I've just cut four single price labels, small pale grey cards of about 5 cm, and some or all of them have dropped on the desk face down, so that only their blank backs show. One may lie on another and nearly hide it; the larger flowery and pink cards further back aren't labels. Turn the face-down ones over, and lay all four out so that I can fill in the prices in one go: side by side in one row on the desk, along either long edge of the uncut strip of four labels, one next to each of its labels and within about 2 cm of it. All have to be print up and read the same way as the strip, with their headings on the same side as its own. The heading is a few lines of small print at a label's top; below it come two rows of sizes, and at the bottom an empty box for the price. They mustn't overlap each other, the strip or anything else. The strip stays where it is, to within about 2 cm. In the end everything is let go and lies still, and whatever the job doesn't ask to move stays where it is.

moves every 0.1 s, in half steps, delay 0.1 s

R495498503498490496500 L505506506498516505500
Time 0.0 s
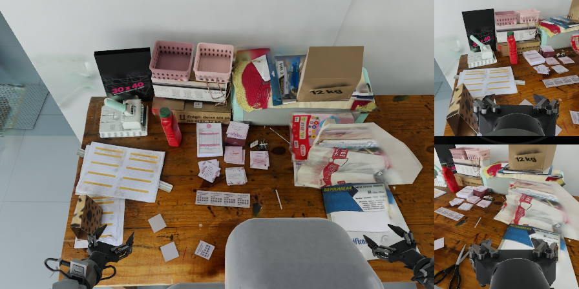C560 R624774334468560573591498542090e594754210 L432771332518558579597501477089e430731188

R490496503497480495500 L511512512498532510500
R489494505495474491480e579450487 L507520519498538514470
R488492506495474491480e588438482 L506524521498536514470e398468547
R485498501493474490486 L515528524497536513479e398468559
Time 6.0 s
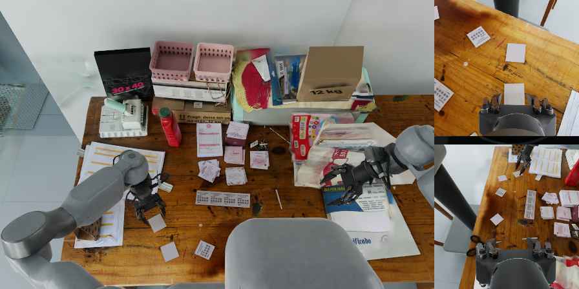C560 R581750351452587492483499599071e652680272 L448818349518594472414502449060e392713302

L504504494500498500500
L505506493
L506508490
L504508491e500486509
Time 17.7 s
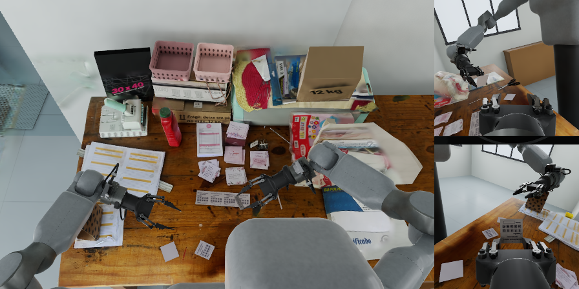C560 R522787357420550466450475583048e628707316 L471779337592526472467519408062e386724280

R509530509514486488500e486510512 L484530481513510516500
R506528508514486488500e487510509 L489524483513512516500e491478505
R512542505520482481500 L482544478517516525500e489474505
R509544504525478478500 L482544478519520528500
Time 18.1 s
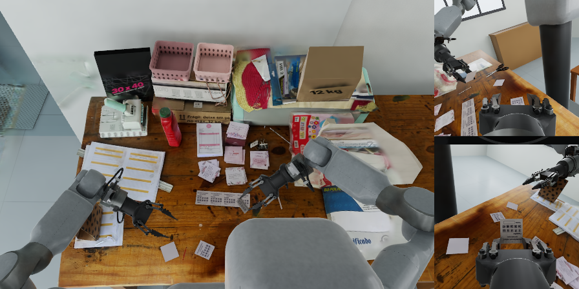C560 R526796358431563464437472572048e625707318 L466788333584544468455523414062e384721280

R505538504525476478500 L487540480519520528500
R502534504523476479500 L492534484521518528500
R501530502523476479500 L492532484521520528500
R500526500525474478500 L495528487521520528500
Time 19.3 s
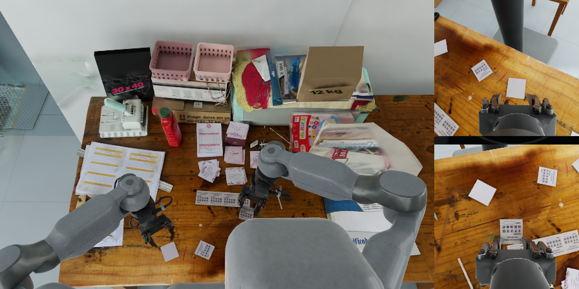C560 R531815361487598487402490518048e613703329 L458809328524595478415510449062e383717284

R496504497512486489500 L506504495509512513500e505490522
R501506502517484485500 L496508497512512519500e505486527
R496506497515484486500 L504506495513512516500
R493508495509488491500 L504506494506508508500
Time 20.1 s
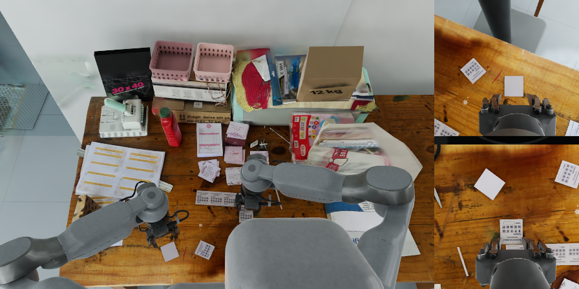C560 R530817361501600500400501503048e607702333 L459812327509599486409502459062e386717289

hold
hold
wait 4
R498504501 L504520487
R496506502 L510538475
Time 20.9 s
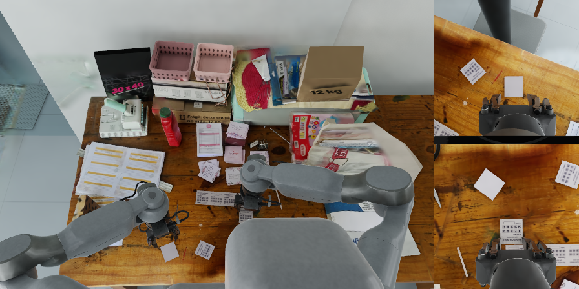C560 R530817361501600500400501503048e607703333 L459812327508599487409502459062e386716290

R495508503 L513542464
R495510503 L513536469
R496510500 L510530479
R499512498 L507524487
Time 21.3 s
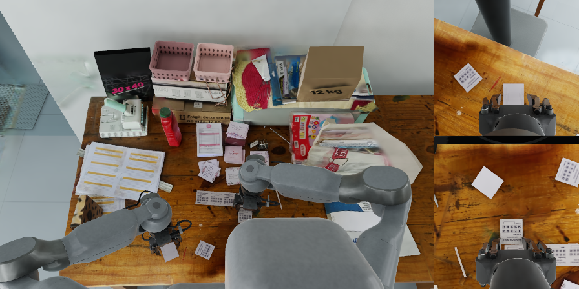C560 R530819362501600501400501503048e606703333 L461819322508599487409502459062e386718289

R499510498 L503514496e504496512
R500508500 L502506499e502490513
R498504501500500500514 L500502500500500500480
R500502500500500500506 L500502500500500500480
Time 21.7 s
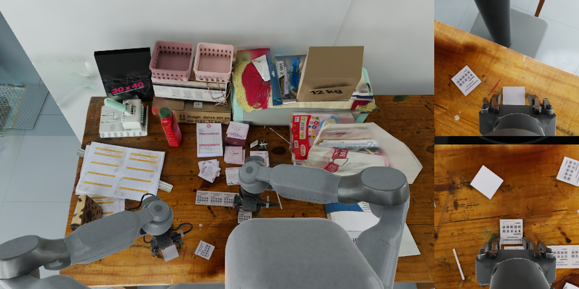C560 R530821362501600500400501503049e606704333 L461821321508599486409502459060e387717290

L502504499500500500485
L504502498500500500493
L504502498500500500493
L504502500500500500493
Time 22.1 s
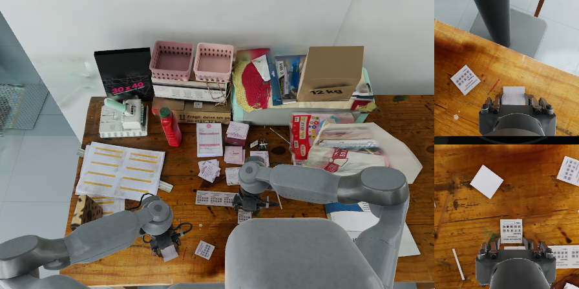C560 R530821362501600500400501503054e606704333 L461821321508599486409502458050e386717290

L504502500
R499488498 L504488498
R500478500 L504476498
R498470501492510511500 L503468501491492487490
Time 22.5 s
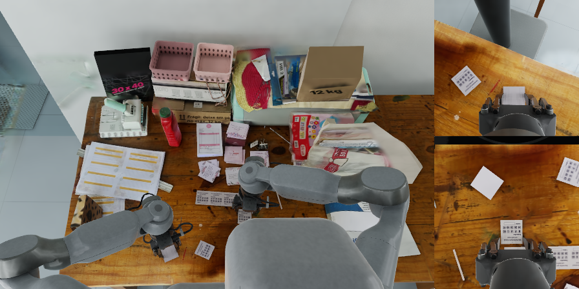C560 R530820361502600500400502503054e606704333 L461820321508599486409501458050e386717290

R496470505481520521500 L505468504485482474490
R503470510478524523516 L497468517485478474490
R504468512478526523516 L503464514482478473490
R500462504478526523512 L508454521482478473490
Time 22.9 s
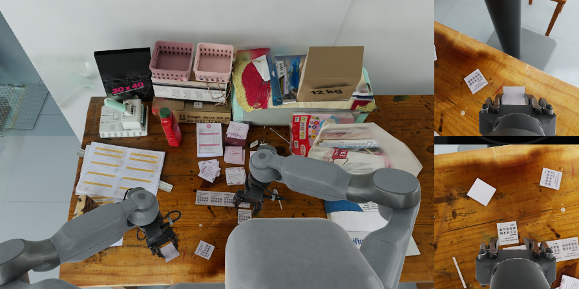C560 R528814360487598487402489516063e611703330 L463813320527593476415511448049e383712286

R501458506477526521500 L506450526483478475490
R498448505477524521500 L513442529484480472490
R496442505478526523500 L514436531482480473490
R493438504478526523500 L515434535482478473490
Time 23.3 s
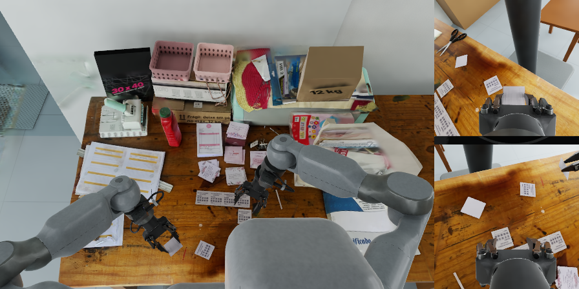C560 R526805359469591474409479536070e617703326 L467801323549581469428519433049e381709283

R495436503478524523500 L518436536483478475490
R492436502478524523500 L517438534483480475490
R491436500478524523500 L520436535482480473490
R491436500477524521500 L521438536482478473490
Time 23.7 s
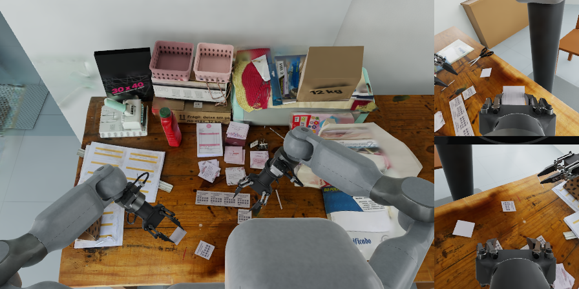C560 R523792358449579466421472555070e623702322 L472787328569564467443521420049e380708283

R491438500477524521500e525490478 L523438536482480473490
R488438499478526523500e527490477 L525438532482480473490
R490438498478526523500 L525440532482480473490
R491436496477524521500 L525442532481480472490
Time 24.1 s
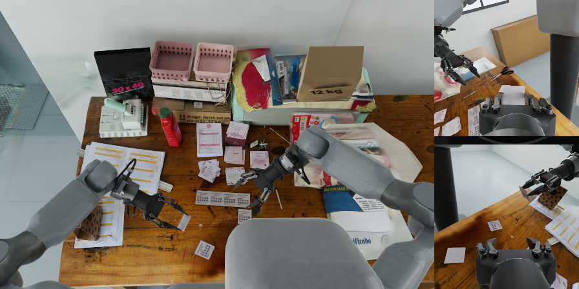C560 R519779357431563465437472572070e627701318 L478773335585544472460519410049e381709284

R488436495477522521500 L527442531481480472490
R484436495478522523500 L528442528480480474490
R483438493476524523500 L529440530480480474490
R485438492476524523500 L530440532481480472490
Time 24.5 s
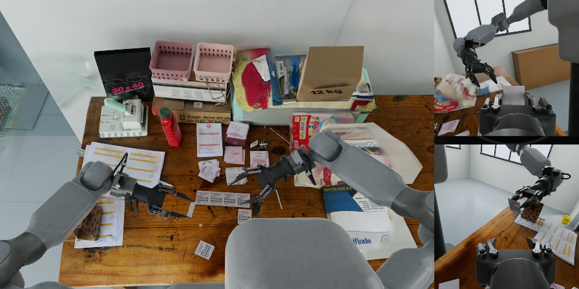C560 R516765356416545468455477586070e633701312 L484760341596522481478512403049e381710283

R485438492476524523500 L532442531481480472490
R482440491478522523500 L530442527480480474490
R482442491478522523500 L533440526481480472490e503522485
R485450492476522523500 L531446520481480472490e503524483
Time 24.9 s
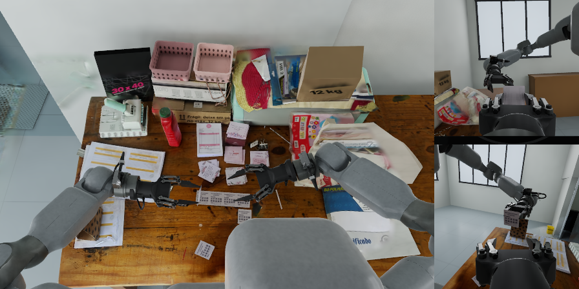C560 R511752355406525478474486596070e637703305 L490746349600500495495501400049e381712282

R487458491475522522500 L529452517481482472490
R489470492475524522500 L525460510489490483490
R489474492476524523500 L522468507497498495490
R494482492485514514500 L516472505
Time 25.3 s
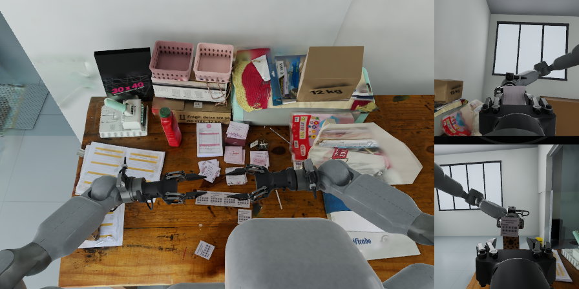C560 R508744355400506492492500600070e641704299 L495738352599485506504490401049e382715280

R493486490492506506500 L513476504
R495488498 L510486502
R499494498 L505492502
L503496501
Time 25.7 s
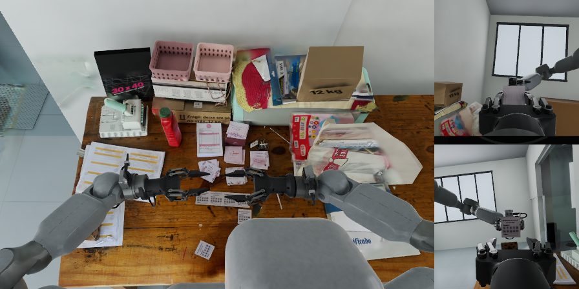C560 R507742353400501497497506600070e642705296 L497734353599485506504490401049e382715280

hold
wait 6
R478500500
R454500499
R447496493
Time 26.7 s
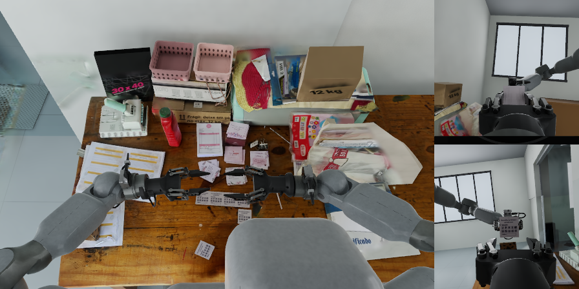C560 R505742355400501498498506600070e642705297 L498734353599484506504490401049e382715281

R453496492501496502500
R467498497
R474500498
R487500500500500500472
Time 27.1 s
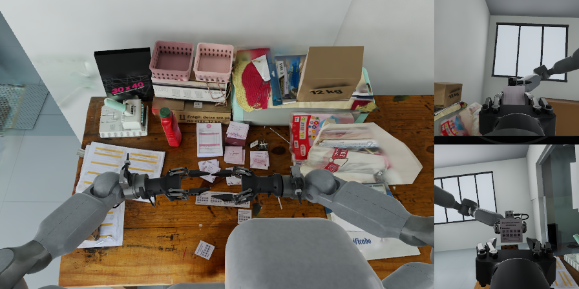C560 R497741354400500496496506600070e639707301 L498734353599484506504490401049e382715281

R493500499500500500472
R497500499500500500480
R497500499500500500494
R497500499500500500494
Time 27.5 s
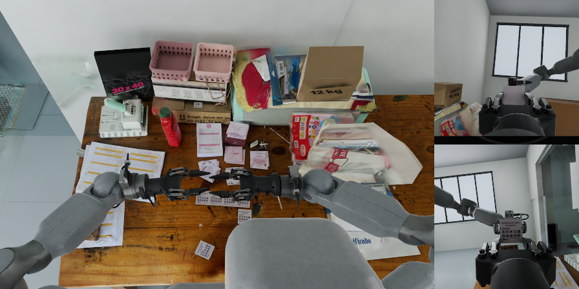C560 R496741354400500497497506600050e638708302 L498734353599484506504490401049e382715281

R497500499500500500493
L500502500500500500514
L500502500500500500513
L500500500500500500510
hold
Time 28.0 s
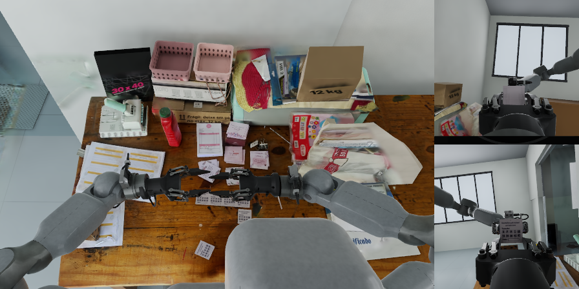C560 R496741354400500497497506600050e638708302 L498734353599484506504490401060e382715281

hold
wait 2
R513500500 L486502498
R528500502 L472500498
R538506508493510490490 L474500502
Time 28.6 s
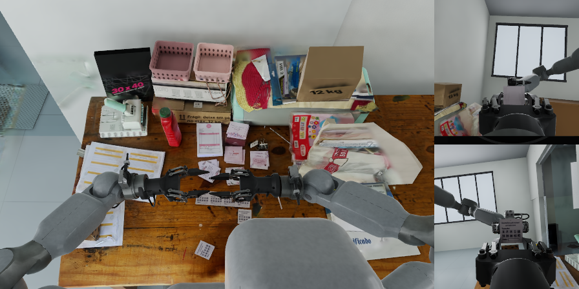C560 R497741353400500496496506600050e639707301 L496734352599484505504490401061e381715280

R539512511483520480490 L486500503
R540520504479524477504 L491498500
R540532504479524477500 L489498501
R537552501478522480490 L489498501
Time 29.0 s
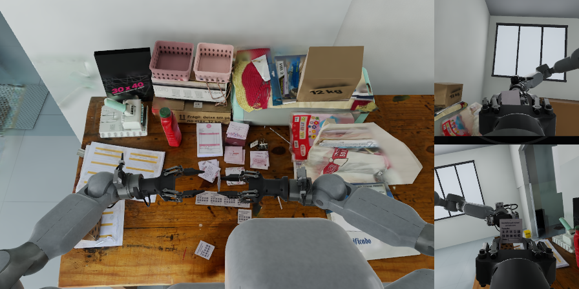C560 R503746355401515508511518598050e644702294 L493733352599484505504490401061e381713279

R530562502481520480490 L491498500
R521554498486514485504 L491498500
R514554497486514485500 L491498500
R513566500483518484490 L491496500
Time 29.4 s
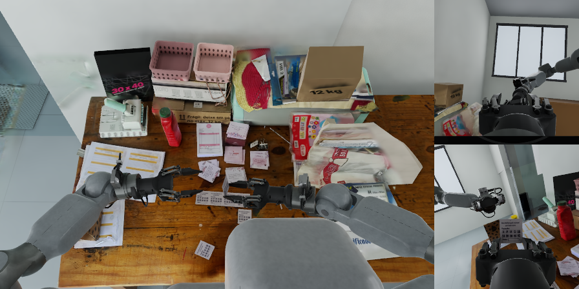C560 R508757356406529519527527593050e647700289 L492733352599484505504490401061e380713278

R510560493484514486490 L491498500
R509564491484514486504 L491498500
R507568496483516484500 L491496500
R503562492484514486490 L491496500
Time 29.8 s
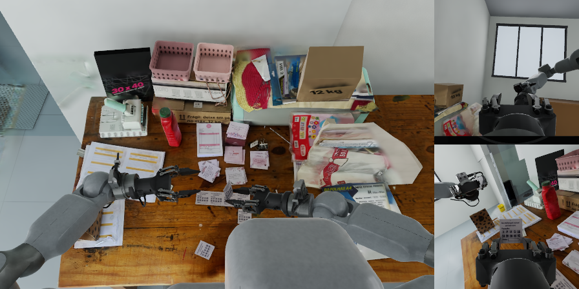C560 R511770357413542526541533585050e647700289 L491732352599484505504490401061e380712278

R498560492484514486490 L488496499
R498570492482516482504 L488496499
R497554490484512486500 L491498500
R495550489484514486490 L488496499
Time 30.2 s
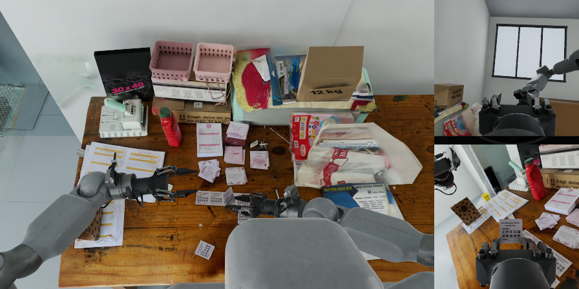C560 R512783356422556530555536575050e644703293 L489731352599484505504491401061e379711277

R497562495481520480490 L484496499
R492564488476520479504 L482494500
R490556489476520479500 L482494500
R491546496477520478490 L482494500
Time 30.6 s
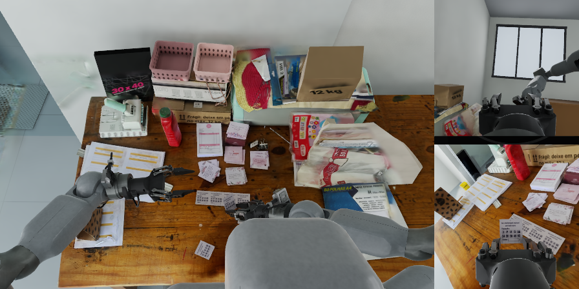C560 R513796356437571531571537560050e640707299 L486730351599484505504490401061e379710276

R489542497477520478490e452520560 L482494500
R489536501480522479504e447518563 L484494499
R490532503480522479500 L485496501
R489530501477520478490 L487496500
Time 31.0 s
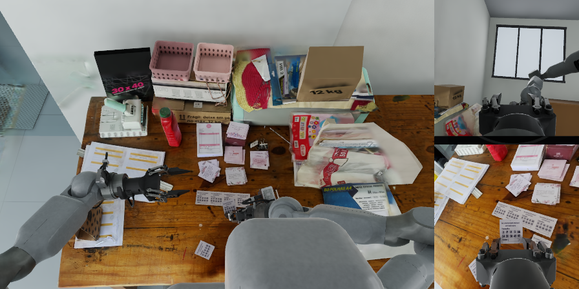C560 R513805355456585527586532541050e630712311 L483729351599484505504490401061e378708274

R489526505479520477490 L487496502
R488520506480522479504 L489494501
R487518505480522479500 L489494501
R488508506489512488490 L494496501
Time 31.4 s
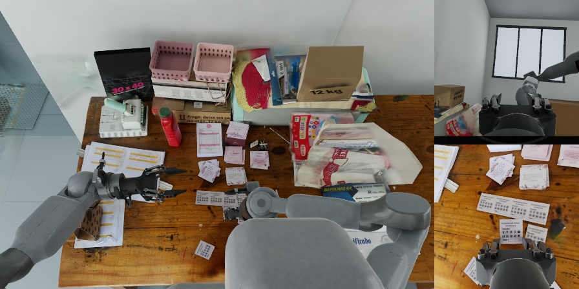C560 R514812354475595517595521521050e618715321 L481728351599484506504490401061e377708273

R488506506489512488490 L496496500
R499514503483518484504 L494496501
R491508509487514488500 L494496501
R493506508489514488490 L496496502
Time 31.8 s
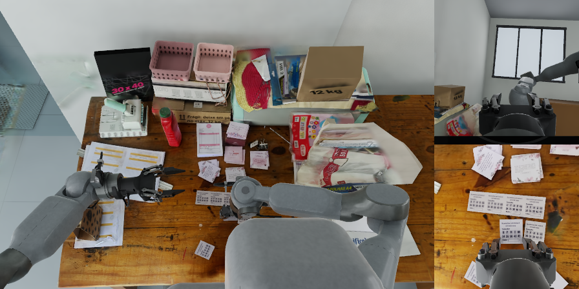C560 R513814354487599509599512510050e608717327 L480728350599484506504490401061e377707273

R496508505488516486490 L496496502
R492508506486514487504 L496494500
R494508505491510491500e463494519 L496494500
R495508507495506496490e478492514 L498494501
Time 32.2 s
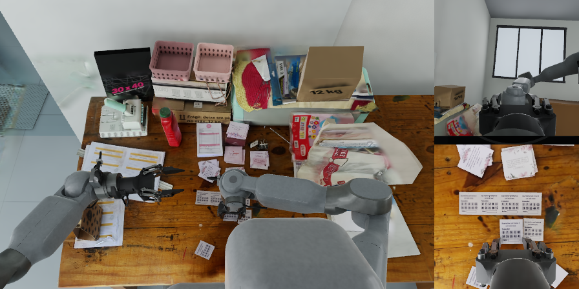C560 R513816355497600501600503499050e600718331 L480727351599484506504490401061e377707273

R499506503 L498494501
R499504503499502498504 L500496500
hold
R501500502500502500490
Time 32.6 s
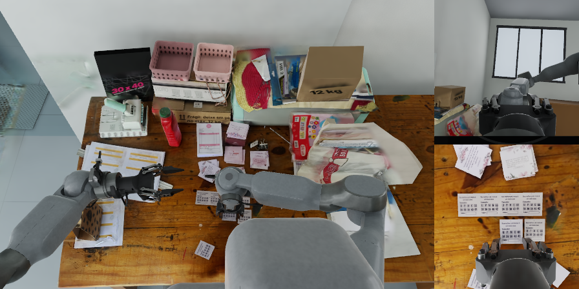C560 R512817355499600499600501498050e597717333 L480727351599484506504490401061e377706272

hold
R503500501500502500504
R501500502
R501500502500500500490
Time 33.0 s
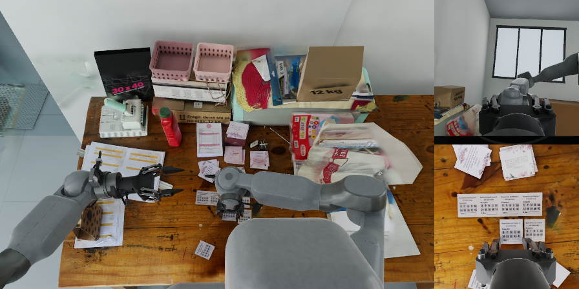C560 R512817355499600499600501497050e597717333 L480727351599484506504490401061e377706272

R502504499
R502506495500500500504
R503510492
R503512489500500500490
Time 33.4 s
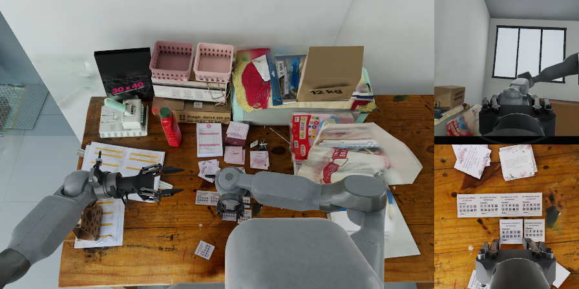C560 R513818355499600499600501497050e597717333 L480727351599484506504490401061e377706272

R502514490
R501514493500500500504
R500512496
R501510497500500500490
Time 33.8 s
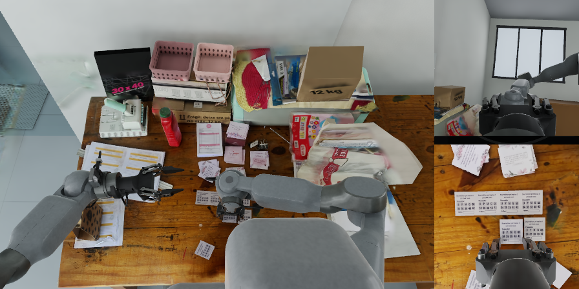C560 R513820354499600500600501497050e597718332 L480727351599484506504490401061e377706272

R501508497500500500514
R501506497500500500506
R501504497
hold
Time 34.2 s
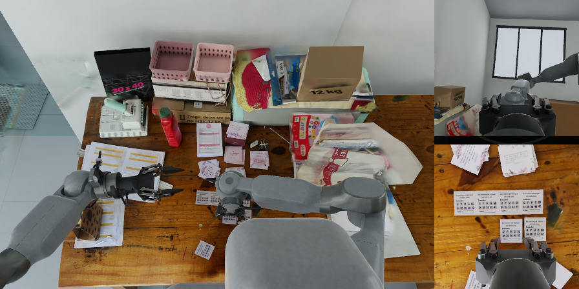C560 R513820354499600500600501497057e597719332 L480727351599484506504490401061e377706272

hold
hold
hold
R500490500
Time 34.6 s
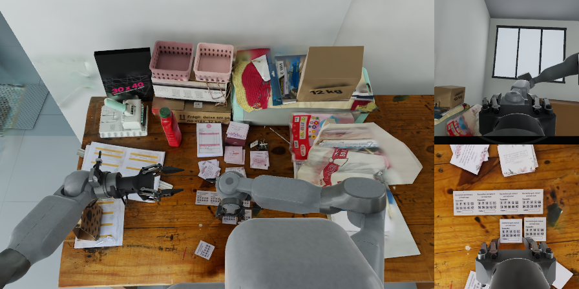C560 R513821354499600500600501497055e597719332 L480727351599484506504490401061e377706272

R500478500
R500464500501488502500
R501456502504478503500
R516446492505474502505
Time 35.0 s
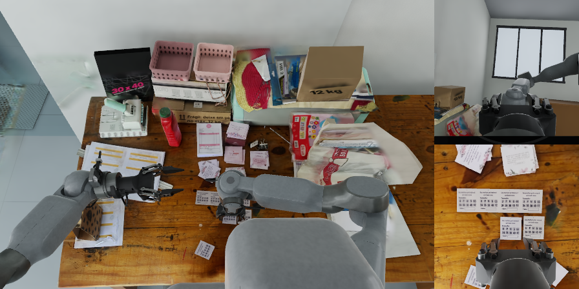C560 R513817353499600500600501503055e599716332 L480727351599484506504490401061e377706272

R528438481507474501505
R522460486505484502500e531456500
R528470481503488501500e536456495
R545466470504484500500
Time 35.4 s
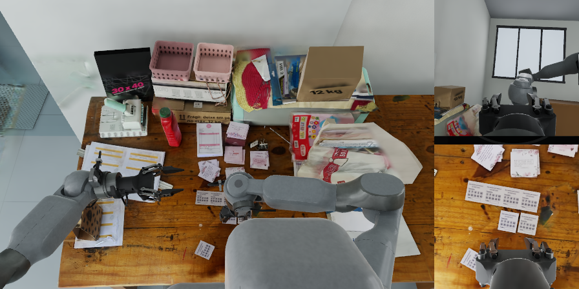C560 R517808349497600502598503517060e606710331 L480727351599484506504490401061e377706272

R547462465504482500500
R550472461504480503500
R554478457505478502500e561454469
R544488467503486501500e541456479
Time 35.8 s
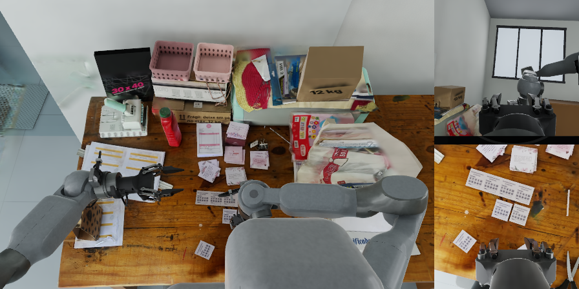C560 R526802341495600505595503531060e616704327 L480727351599484506504490401061e377706272

R542492472504482500500
R544496468505476502500
R546504458503474501500
R543510465504476500500e541474466
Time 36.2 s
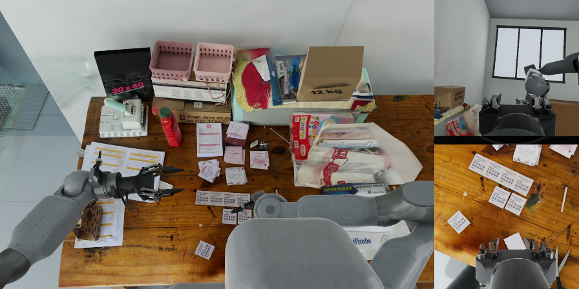C560 R534801334493600507589503546060e625698321 L480727351599484506504490401061e377706272

R535516471505476502500e531472473
R532518475505474502500
R527520482504474500500
R520522483503474501500e511478490
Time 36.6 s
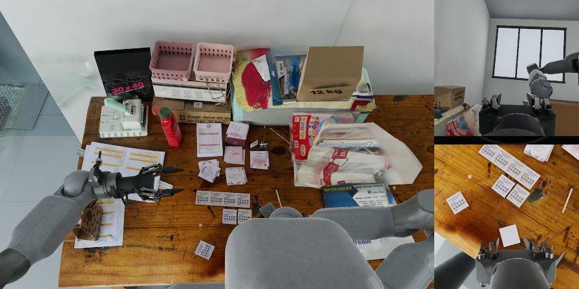C560 R540804329490599510579502562060e631695315 L480727351599484506504490401061e377706272

R512516487500486500500e498468505
R512512496502486499500
R504512500505480502500
R508512498503484501500e492472511
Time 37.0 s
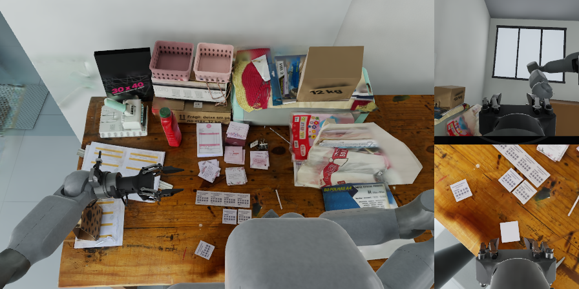C560 R542808327488599510569501572060e632691315 L480727351599484506504490401061e377706272

R506512495500492500500e482464523
R505506506504492498500
R505508504504494498500
R503506501e480472522
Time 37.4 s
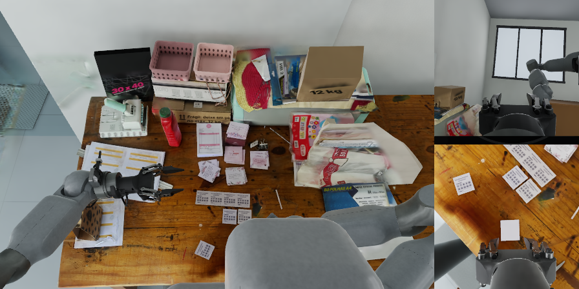C560 R543810326487599510564501577060e630687317 L480727351599484506504490401061e377706272

R500508500e473466527
R503508505
R503508505
R500504504e486484512
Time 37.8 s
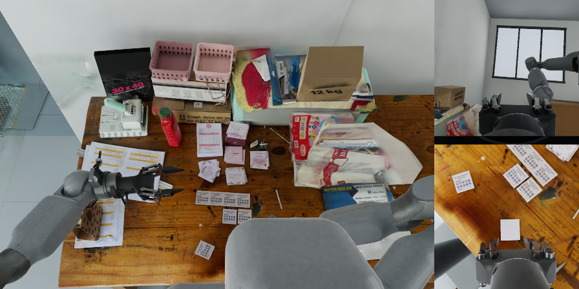C560 R543812326487599510564500577060e627683320 L480727351599484506504490401061e377706272

Re486484512
R500498504
R500500504
hold
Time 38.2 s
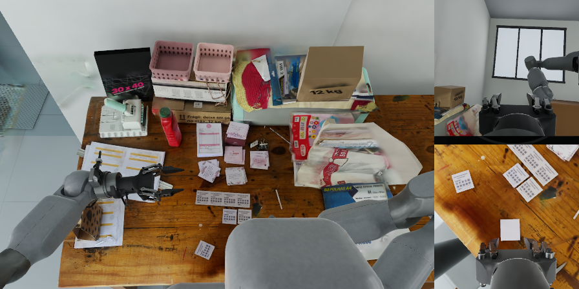C560 R543812325487599510564500577060e626682321 L480727351599484506504490401061e377706272

hold
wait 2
R499502503
R496504505
R494506505e478486518
